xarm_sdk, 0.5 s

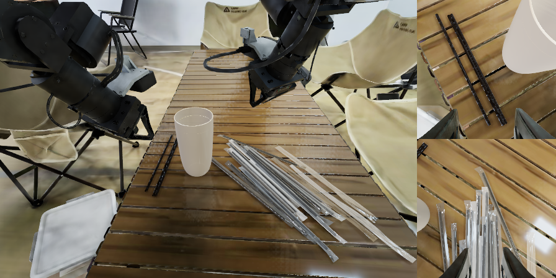R 456 -36 173, 38 30 -88, 62 -78 0, 26. L 357 203 141, 47 -30 -83, -43 -90 8, 44. Camera 10 16 387, 80 11 -59, 12 -99 -2
right.set_servo_cartesian([455.5, -36.2, 172.6, 179.8, -28.9, 38.6])
right.set_gripper_position(229)
left.set_servo_cartesian([356.6, 203.2, 140.8, 174.6, -33.2, -22.9])
left.set_gripper_position(383)

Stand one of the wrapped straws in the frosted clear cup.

right.set_servo_cartesian([461.7, -37.8, 93.8, 179.3, -16.3, 35.9])
right.set_gripper_position(225)
left.set_servo_cartesian([310.6, 196.9, 182.1, 176.7, -47.2, -36.5])
left.set_gripper_position(389)
